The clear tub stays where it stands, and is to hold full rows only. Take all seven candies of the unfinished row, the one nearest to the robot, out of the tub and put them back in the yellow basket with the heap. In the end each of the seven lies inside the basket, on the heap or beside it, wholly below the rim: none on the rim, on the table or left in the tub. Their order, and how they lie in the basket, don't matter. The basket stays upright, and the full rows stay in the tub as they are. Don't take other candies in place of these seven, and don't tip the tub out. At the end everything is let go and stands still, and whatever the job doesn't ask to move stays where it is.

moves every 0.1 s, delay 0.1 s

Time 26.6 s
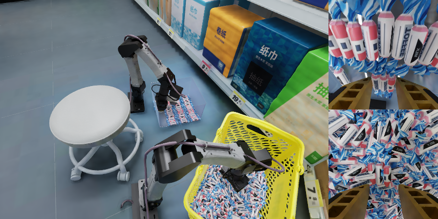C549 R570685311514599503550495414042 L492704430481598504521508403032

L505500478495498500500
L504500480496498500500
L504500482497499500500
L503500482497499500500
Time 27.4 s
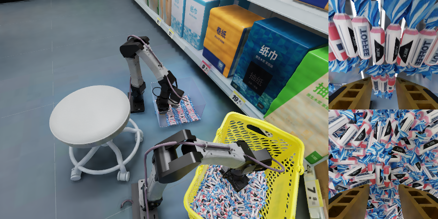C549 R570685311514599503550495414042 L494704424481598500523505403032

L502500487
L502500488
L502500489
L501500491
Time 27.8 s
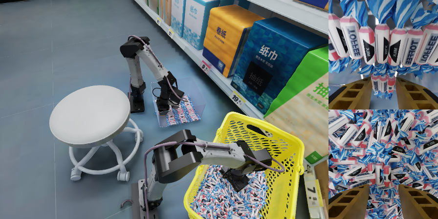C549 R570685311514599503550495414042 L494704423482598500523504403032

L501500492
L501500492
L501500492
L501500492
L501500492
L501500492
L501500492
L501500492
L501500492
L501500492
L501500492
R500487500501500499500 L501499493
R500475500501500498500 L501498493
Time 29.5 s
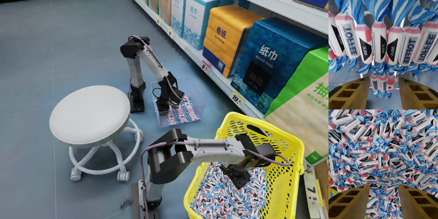C549 R568664311518598504549494413042 L493703423480598499524504403042

R494416532506502489500 L513461501499501492500
R488421540507503491500 L520447503499502487500
R480433551508504494500 L525435508500503483500
R476442558509506495500 L527430513501503481500
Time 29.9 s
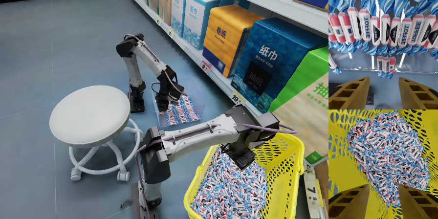C549 R561638325526596511550496414042 L495687424486599499524502403042

R470461566509507498500 L528428516503503480500
R468476570509509502500 L528428518504503479500
R467494571508511506500 L528428522505503479500
R467504572507512507500 L528429526505503478500
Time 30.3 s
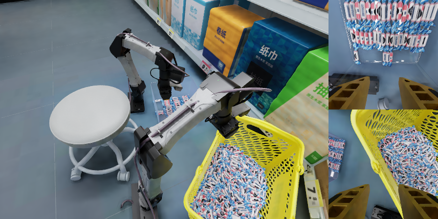C549 R548629349526594521549506413042 L502665429504600500525499403042

R465512571506512508500 L528433534505504478500
R464516571506512508500 L527437542506505479500
R465521571506513508500 L525443550506507482500
R466524571506512508500 L523448554507509484500
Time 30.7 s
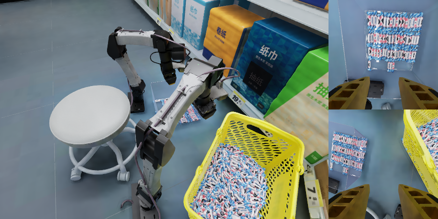C549 R535633369519595525545514412042 L510649441521598503527497404042

R465529570505512509500 L521453555506511485500
R464533569504511509500 L520458554505513487500
R462539567502510510500 L520464548504514489500
R460543565501509511500 L520468542503515490500
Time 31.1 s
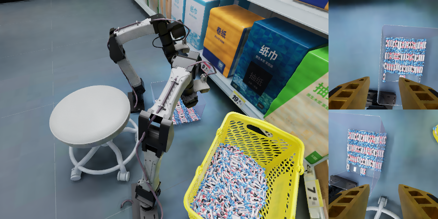C549 R523644392513595528537522410042 L517637463534594508527498404042

R459549561499508512500 L517473530503515491500
R459554558498508513500 L514477521502513492500
R460561551496507513500 L509483508502511493500
R461566546494506513500 L506486501502508495500
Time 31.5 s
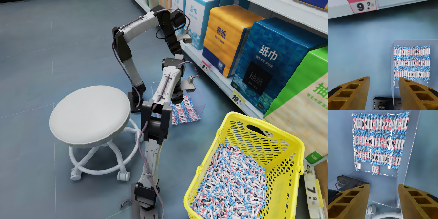C549 R510661410503597526529524407042 L521633473539592505520497402042

R465568536491504513500 L504488497501506496500
R468567531491503513500 L503488498501504496500
R473562522491502511500 L503489498501503496500
R475557516491501510500 L502490498501503497500
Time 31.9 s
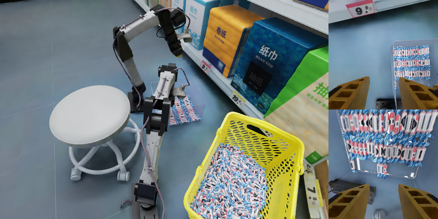C549 R500684420490598515523517404042 L522631473542591504516497401042

R479548511492501508500 L501492499501502497500
R481544507492500507500 L500495499
R484536504493500506500 L499498499
R486531503494499505500 L499498499
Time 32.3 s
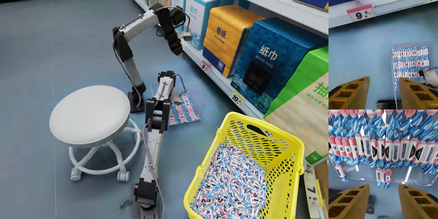C549 R497695422485598509522512403042 L522630472543590504514498401042

R489521502496499503500
R491515502497499502500
R492510501
R493511501
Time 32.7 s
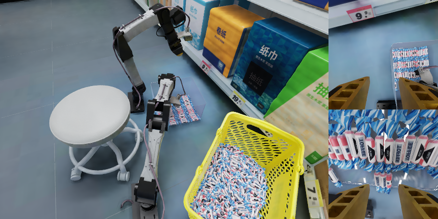C549 R496697422482598508521511403042 L522630472543590504514498401042

R493512500
R493512500
R494511500
R496507500
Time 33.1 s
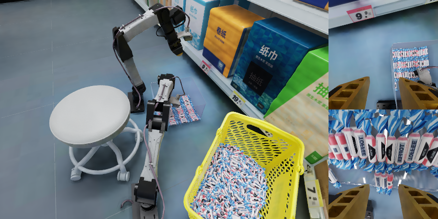C549 R495699422482598505522510403042 L522630472544590504514498401042

R499502500
hold
R501498501
hold
hold
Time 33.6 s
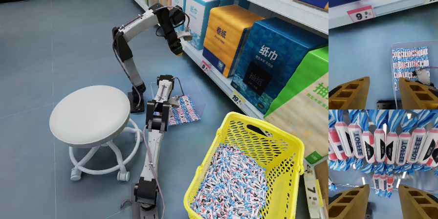C549 R494700422482598505522510403042 L522630472544590504514498401042

hold
R501502499
R501502499
R501502499
R500502499
R499504499
R499505499499501500500
R498507498
R498509498
R499511498
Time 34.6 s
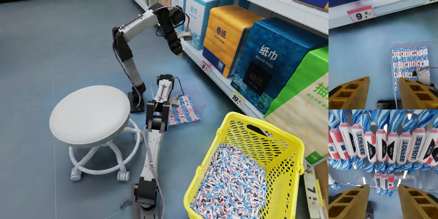C549 R494700423482598506521510403042 L522630472544590504514498401042

R498513497
R498512497
R498510497
R499506498
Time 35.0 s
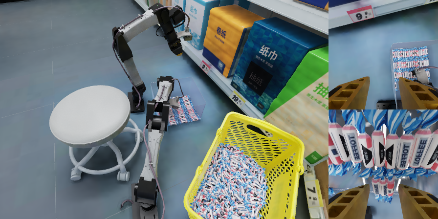C549 R494703422482598505521509403042 L522630472544590504514498401042

R499506499
R499506498
R499505499
R499505498499500500488
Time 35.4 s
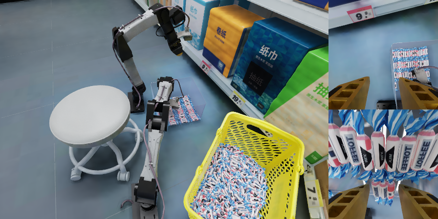C549 R494704422482598505521509403039 L522630472544590504514498401042

R499505498499500500488
R499504498499500500495
R499504498
R499504498
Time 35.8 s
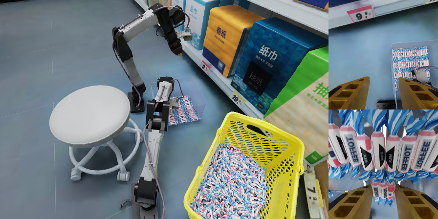C549 R494704422482598505521509403031 L522630472544590504514498401042

R499504498
R499504498499500500491
R499504498499500500491
R499504498499500500493
R499504497499500500493
R499504497499500500493
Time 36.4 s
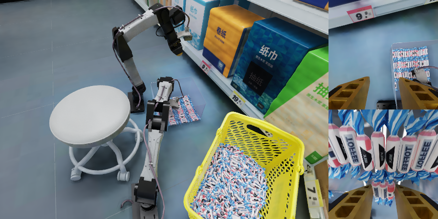C549 R494704422481598505521509403029 L522630472544590504514498401042

R499497497499499500504
R500491497
R505479494501499498500
R511466495505499496500
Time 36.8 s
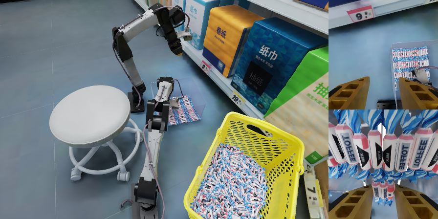C549 R494704421481598503521507402029 L522630472544590504514498401042

R510467496505499497500
R509468500506499497500
R509472504506499496500
R509475503506499497500
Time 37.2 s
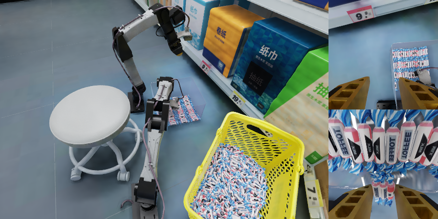C549 R494702419481598502521506402029 L522630472544590504514498401042

R509476504506499497500
R508475504506499497500
R508477504505499497500
R506484503504499498500
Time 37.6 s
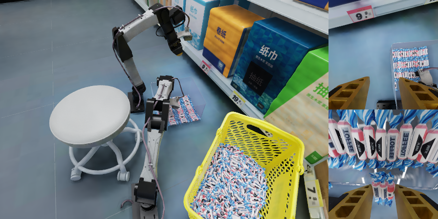C549 R495696420483598506522510403029 L522630472544590504514498401042

R504494501
R502499500
hold
hold
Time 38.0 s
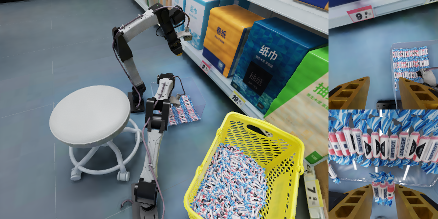C549 R496695420484598507523511403029 L522630472544590504514498401042

hold
R502489500502500498500
R505478500504501496500
R511456497508501493500
R516441493511501491500
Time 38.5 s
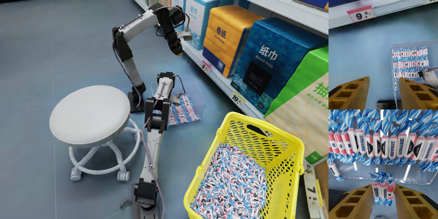C549 R497690420487599511523513404029 L522630472544590504514498401042

R524431485512501489500
R530430477511500488500
R534438467507500487500
R535446459504499487500
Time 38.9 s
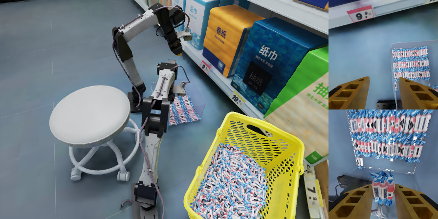C549 R507661412500596528524527407029 L522630472544590504514498401042

R536456450500498488500
R537461446498496488500
R538466442497496489500
R538470440496495489500
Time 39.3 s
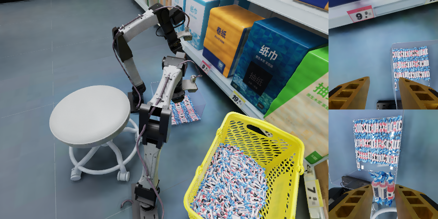C549 R519644393511595530528526407029 L522630472544590504514498401042

R537475437494494490500 L497505491501499502469
R536479436492493491500 L493509481502498504469
R536483435490493491500 L485519466503497508486
R536486435490492492500 L480527458505494511500
